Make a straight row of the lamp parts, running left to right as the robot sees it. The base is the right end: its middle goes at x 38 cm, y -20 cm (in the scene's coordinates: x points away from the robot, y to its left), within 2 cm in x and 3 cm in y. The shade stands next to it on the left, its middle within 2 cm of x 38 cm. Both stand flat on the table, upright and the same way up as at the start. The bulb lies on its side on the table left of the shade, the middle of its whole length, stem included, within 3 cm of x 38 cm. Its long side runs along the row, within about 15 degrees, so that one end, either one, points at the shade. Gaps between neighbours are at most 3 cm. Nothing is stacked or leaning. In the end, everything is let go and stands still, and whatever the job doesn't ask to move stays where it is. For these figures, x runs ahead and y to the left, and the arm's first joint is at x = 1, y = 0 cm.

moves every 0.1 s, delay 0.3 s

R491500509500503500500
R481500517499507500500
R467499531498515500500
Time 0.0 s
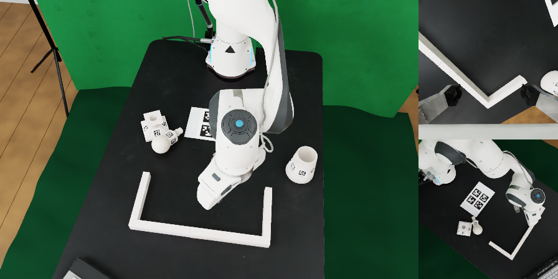C556 R516704348501600504574497567080e514579439

R461499539498521500500
R457500545499525501500
R457500543499529501500
R457501543499531501500
R457502543498531500500
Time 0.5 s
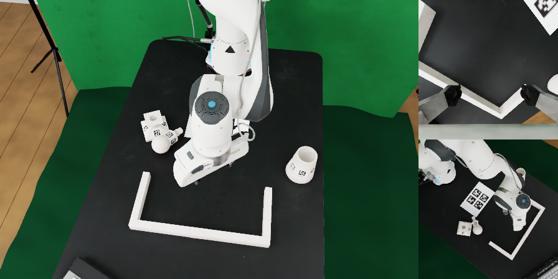C556 R496704366501600503594498535080e511574448

R457504543499530501500
R458506542499529501500
R462510537499524501500
R465514534499519501500
R478518522499513501500
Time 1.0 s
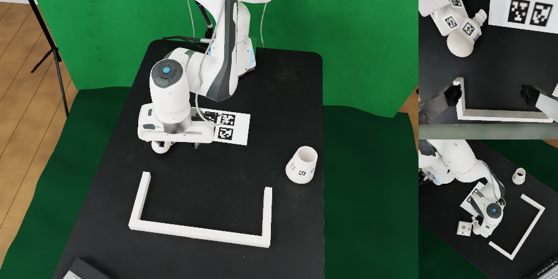C556 R473706388501600501598499479080e507571455

R487520512500508500500
R497513503500503500500
R498503500
R500497498
hold
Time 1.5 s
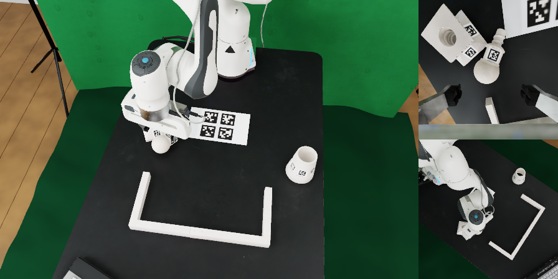C556 R464714398500600501592500462080e503572454

hold
hold
R499513503500501500500
R497526505500502500500
R496535503
R497533499
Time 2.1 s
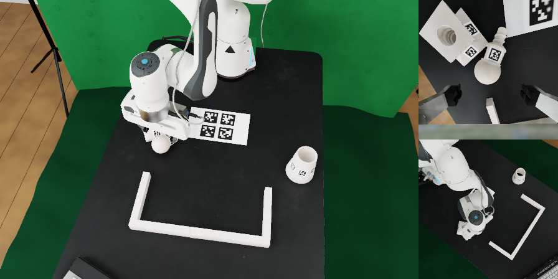C556 R464715397500600501592500461080e502574451

R499522497499500500495
R499517499499500500495
R499509499499500500490
R499505499499500500490
R499502499500500500490
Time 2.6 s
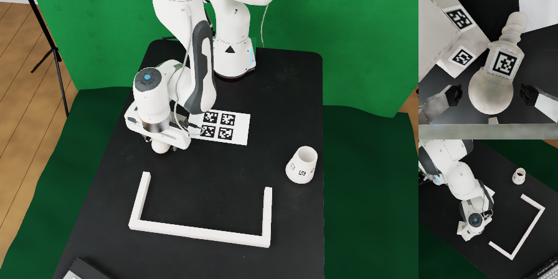C556 R463729399500600501592500460074e497581442

R500502500500500500490
R500502500500500500490
R499501499500500500490
R499501499500500500490
R499501499500500500495
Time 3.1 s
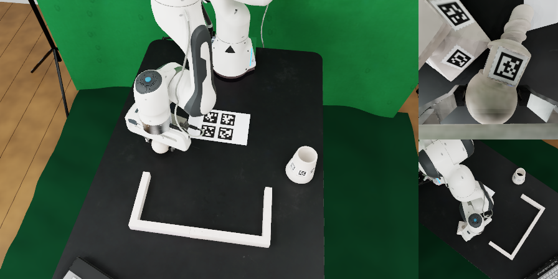C556 R464730399500600500592500460058e495582441

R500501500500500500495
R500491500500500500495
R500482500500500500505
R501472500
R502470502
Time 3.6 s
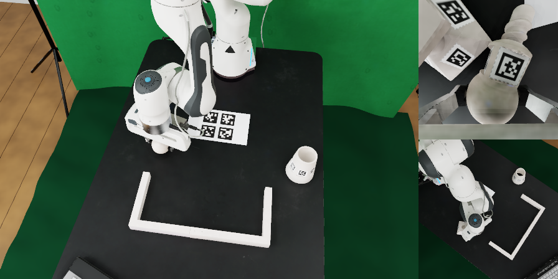C556 R463729398500600500592500460058e497580443

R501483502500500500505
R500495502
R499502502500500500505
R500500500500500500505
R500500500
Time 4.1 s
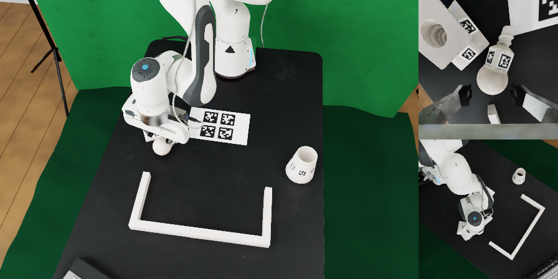C556 R464720398500600500592500460049e501575448

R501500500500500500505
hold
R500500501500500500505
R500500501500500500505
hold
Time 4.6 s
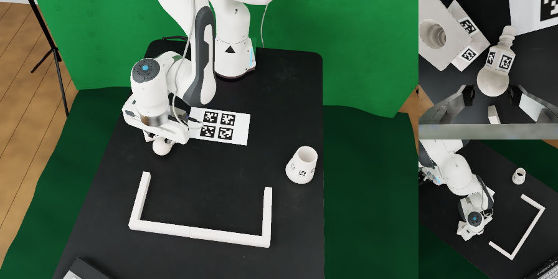C556 R464720398500600500592500460042e500576448

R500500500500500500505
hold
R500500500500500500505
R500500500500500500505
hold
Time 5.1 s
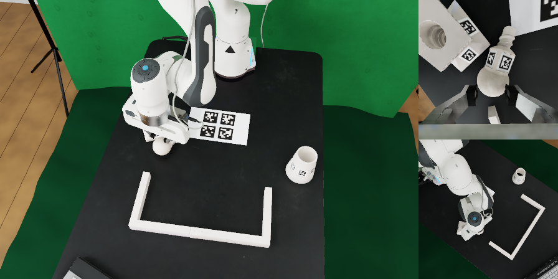C556 R464720398500600500592500460034e500576448

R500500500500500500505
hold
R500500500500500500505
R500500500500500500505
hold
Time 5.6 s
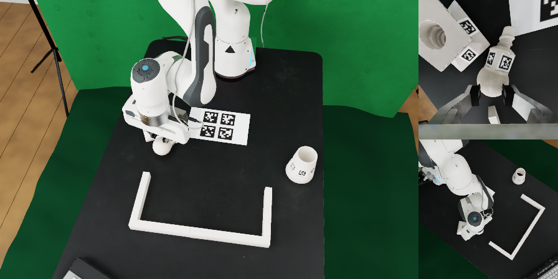C556 R464720398500600500592500460027e500576448

R500500500500500500505
hold
R500500500500500500505
R500500500500500500505
hold
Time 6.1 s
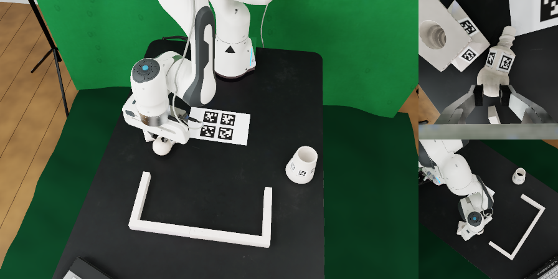C556 R464720398500600500592500460019e500576448

R500500500500500500505
hold
R500500500500500500505
R500500500500500500505
hold
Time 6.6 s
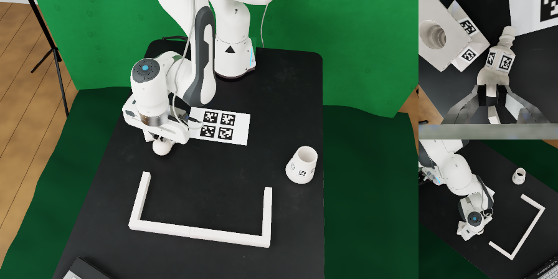C556 R464720398500600500592500460011e500576448

R500500500500500500505
hold
R500500500500500500505
R500500500500500500505
hold
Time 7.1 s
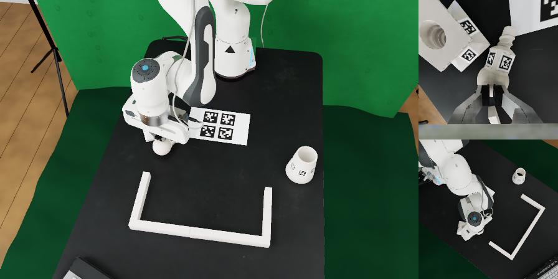C556 R464720398500600500592500460003e500576448

R500500500500500500505
hold
R500492500500505500540
R500484500500509500540
R503481498500509500540
R504485496501509500540
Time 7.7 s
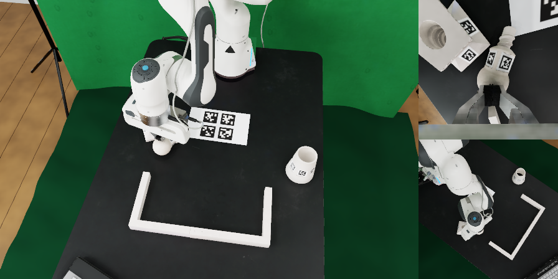C556 R463720398500600500590500457012e501575449

R502495497501505500535
R500499499501501500520
R499500501500500500506
hold
hold
